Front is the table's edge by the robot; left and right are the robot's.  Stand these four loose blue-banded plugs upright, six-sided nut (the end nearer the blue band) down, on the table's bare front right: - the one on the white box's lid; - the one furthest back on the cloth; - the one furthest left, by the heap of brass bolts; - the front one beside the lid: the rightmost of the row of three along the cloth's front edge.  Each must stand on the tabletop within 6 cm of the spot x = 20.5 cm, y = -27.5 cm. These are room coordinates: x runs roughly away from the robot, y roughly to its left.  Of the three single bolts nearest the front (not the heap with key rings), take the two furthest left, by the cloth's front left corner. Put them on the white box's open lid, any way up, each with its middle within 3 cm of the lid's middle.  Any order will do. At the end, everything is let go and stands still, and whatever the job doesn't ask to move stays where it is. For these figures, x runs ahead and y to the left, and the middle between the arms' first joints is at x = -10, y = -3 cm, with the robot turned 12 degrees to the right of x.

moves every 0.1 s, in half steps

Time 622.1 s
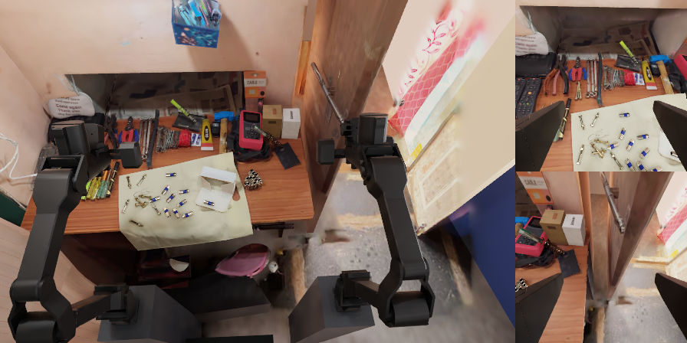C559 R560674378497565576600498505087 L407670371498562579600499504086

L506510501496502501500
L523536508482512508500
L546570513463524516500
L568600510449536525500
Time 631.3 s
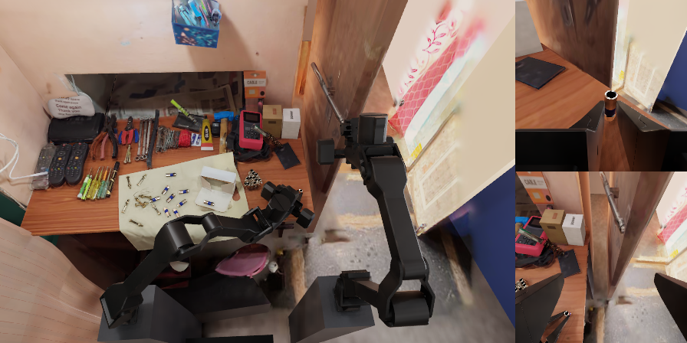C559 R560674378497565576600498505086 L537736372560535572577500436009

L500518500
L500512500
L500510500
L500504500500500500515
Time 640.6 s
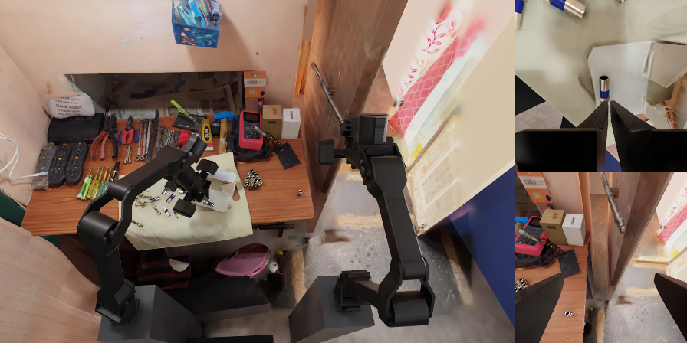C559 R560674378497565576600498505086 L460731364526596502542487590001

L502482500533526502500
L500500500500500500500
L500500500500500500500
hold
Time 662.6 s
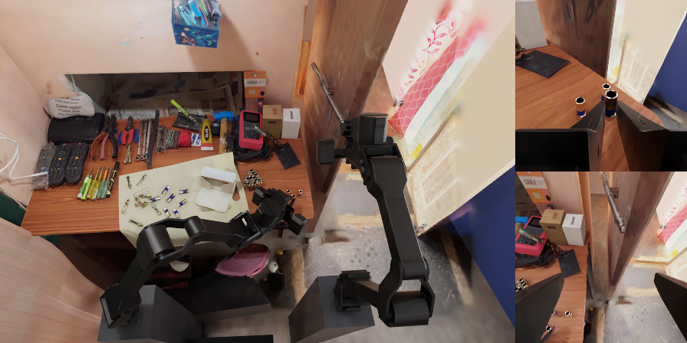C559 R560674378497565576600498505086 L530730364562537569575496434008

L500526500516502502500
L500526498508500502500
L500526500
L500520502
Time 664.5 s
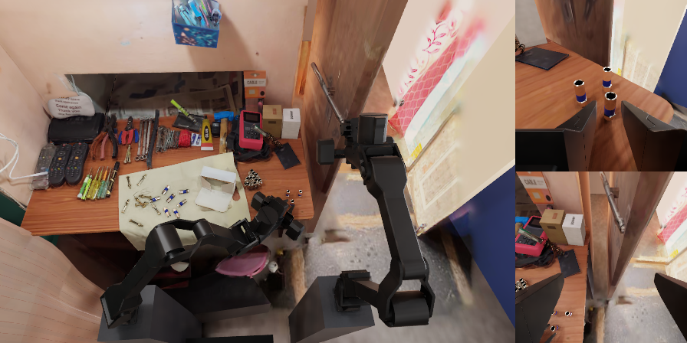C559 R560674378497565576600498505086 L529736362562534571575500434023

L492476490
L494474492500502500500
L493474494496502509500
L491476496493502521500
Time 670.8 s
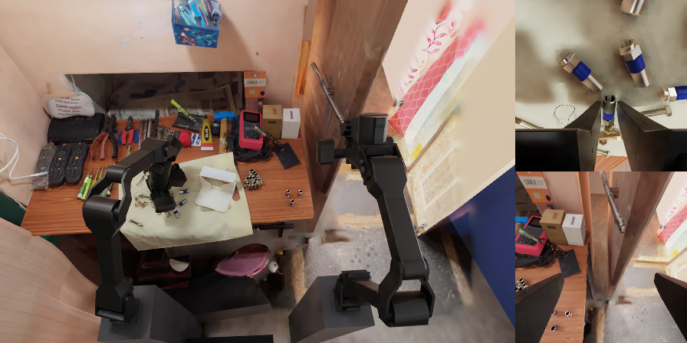C559 R560674378497565576600498505086 L416741368470594486542500409016

L500498500500500500493
L500500500500500500493
L500500502500500500495
L500500500500500500495
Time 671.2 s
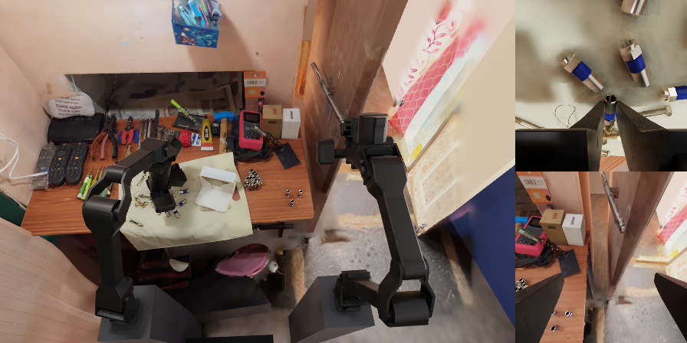C559 R560674378497565576600498505086 L416741368470594486542500409008

L498500500500500500495
L500496500500500500506
L500490498
L500480500
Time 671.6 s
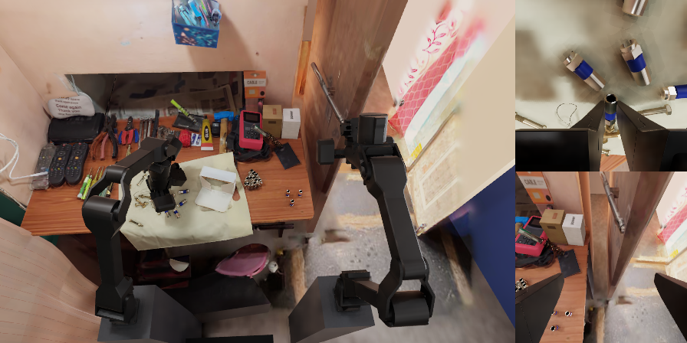C559 R560674378497565576600498505086 L416740368470594487542501409008

L498474500
L500472502506500499500
L500472502513500499500
L500472500524498495500
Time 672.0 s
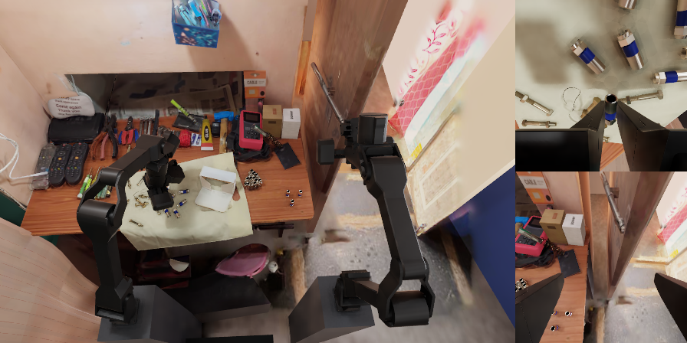C559 R560674378497565576600498505086 L416734368470595492542505409008

L500472502532496493500
L500472502535496492500
L501472502537498492500
L501472502537498492500
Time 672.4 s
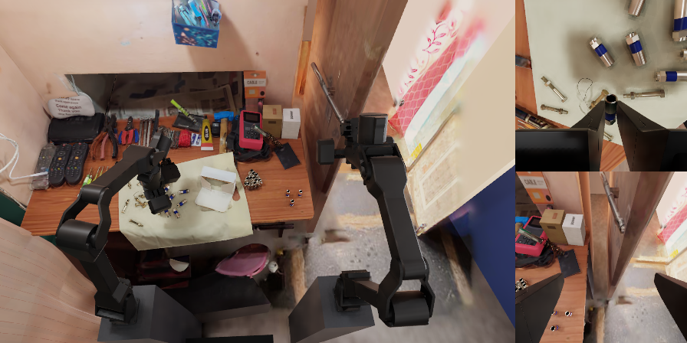C559 R560674378497565576600498505086 L416728369475596515544525414008

L501472502537498492500
L500470502535496492500
L500470502535496492500
L500470502528498494500
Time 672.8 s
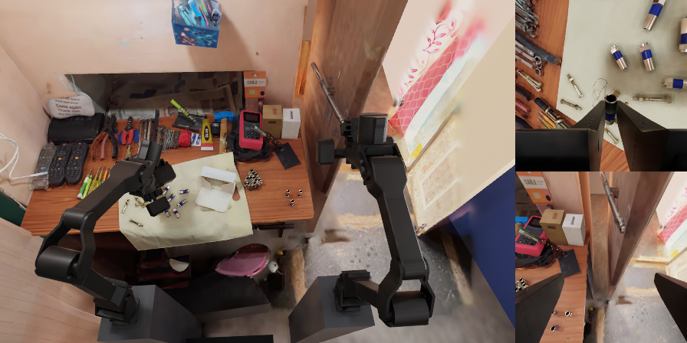C559 R560674378497565576600498505086 L416722369480591537548542423008

L500472500519500496500
L500482500509500498500
L500496500
hold
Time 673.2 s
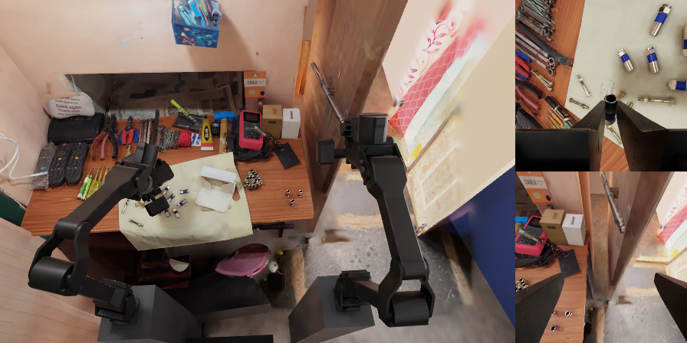C559 R560674378497565576600498505086 L416719369481588543549547426008

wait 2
L513498507503500497500
L551496529508502492500
L603492552518506486500
L655490564524508477500
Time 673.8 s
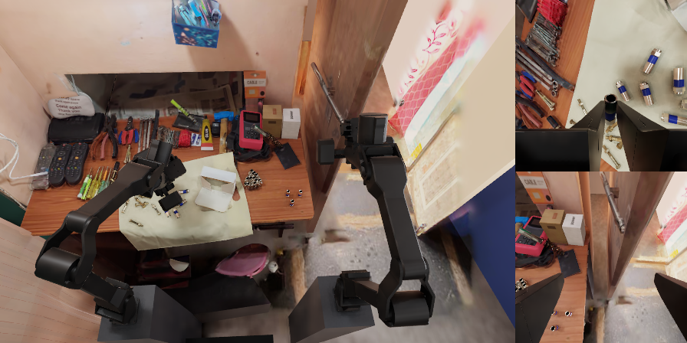C559 R560674378497565576600498505086 L430719376488586550550549428008

L702490559526510469500
L739488539526514461500
L763492510523516454500
L765494476516516452500
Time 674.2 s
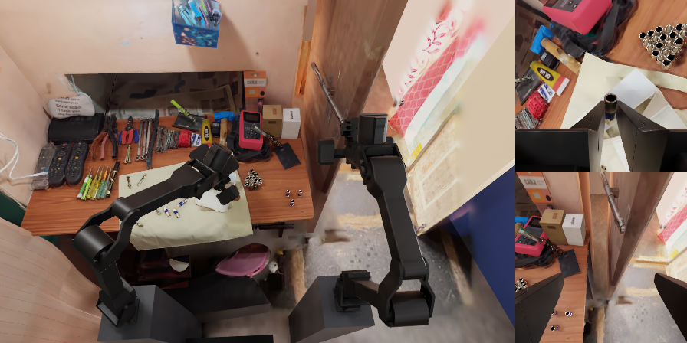C559 R560674378497565576600498505086 L478718381516575564556546431008

L750498445509516453500
L712498430506514458500
L662500432502512466500
L595500455499506479500
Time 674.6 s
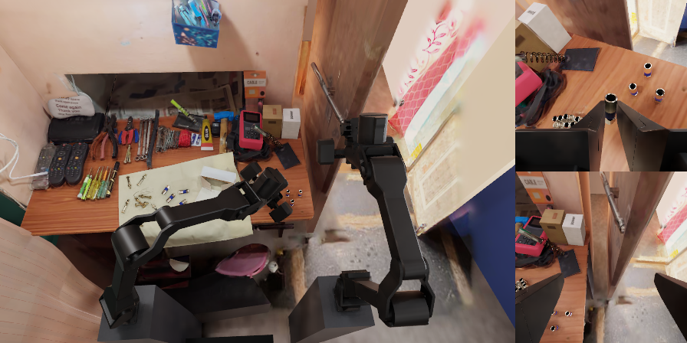C559 R560674378497565576600498505086 L517718368541566563560533427008

L535500482500502492500
L506500499
L497502503
hold
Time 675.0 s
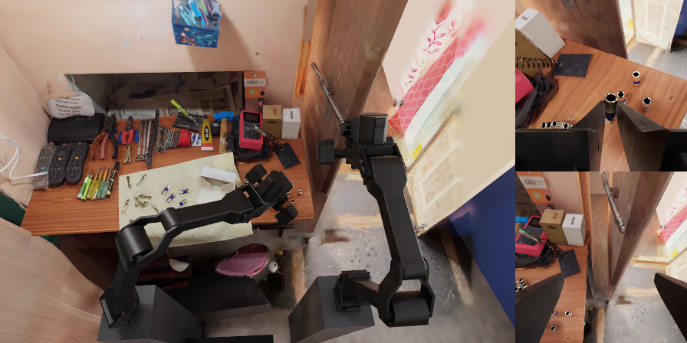C559 R560674378497565576600498505086 L520719367542565563561532427008

hold
hold
L500512500499498494500
L502522500501496486500
L501528502504492474500
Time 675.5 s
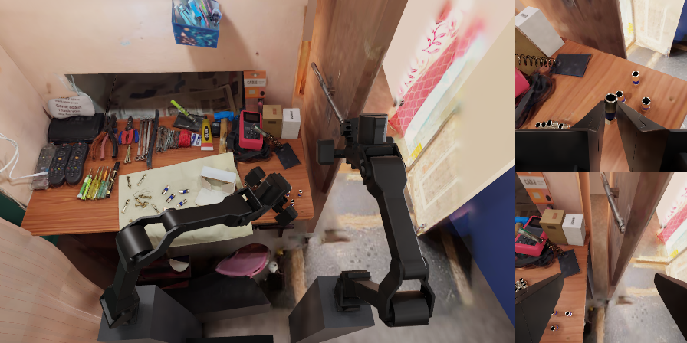C559 R560674378497565576600498505086 L520721367545561565564528429008

L502530500506488466500
L502528500505488462500
L500528502505490462500
L502526500505490464500
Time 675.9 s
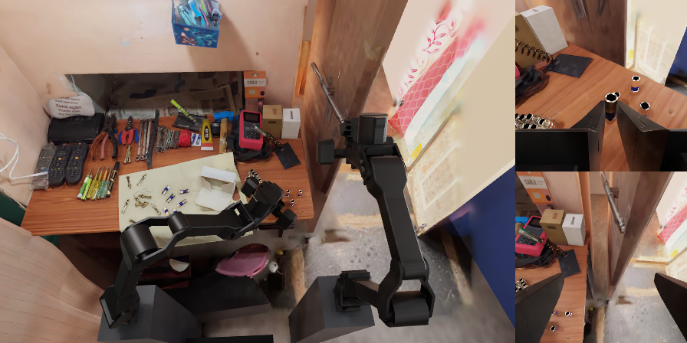C559 R560674378497565576600498505086 L520727367553546571575514435008

L500526502503490464500
L500526502503494470500
L500530500502496476500
L500516502501498488500
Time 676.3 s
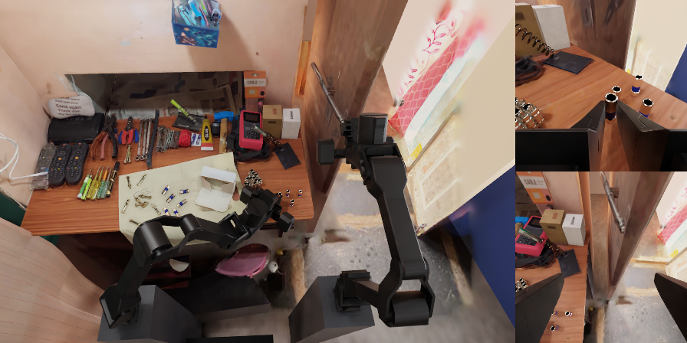C559 R560674378497565576600498505086 L520732368557534574579500439008

L500514500
L502516500
L502520500
L500518500
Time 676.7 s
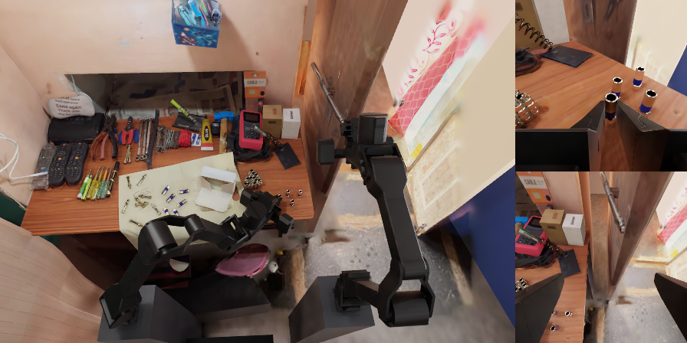C559 R560674378497565576600498505086 L520736368558534574579499439008

L500510500
L500508500
L502504500500500500516
L502502500500500500516
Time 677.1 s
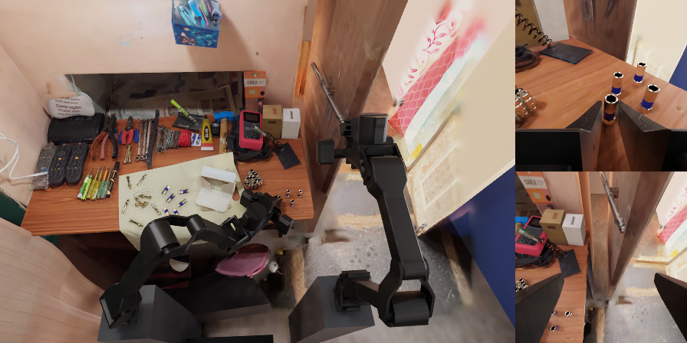C559 R560674378497565576600498505086 L520737368558534574579499439020

L500500500500500500510
hold
hold
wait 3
L499496498
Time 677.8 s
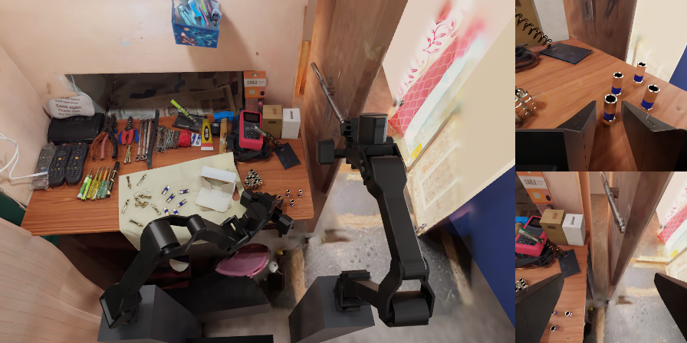C559 R560674378497565576600498505086 L520737368558534574579499439023

L496494493
L495486488
L491480487
L492476490
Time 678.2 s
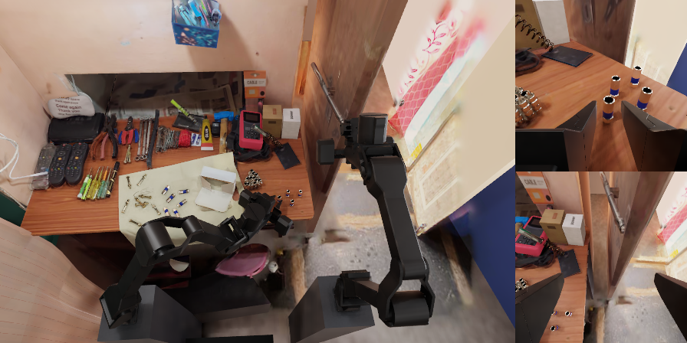C559 R560674378497565576600498505086 L519734366558534574579499439023

L493474494
L497476497495502503500
L498474500491500504500
L498474500482498508500
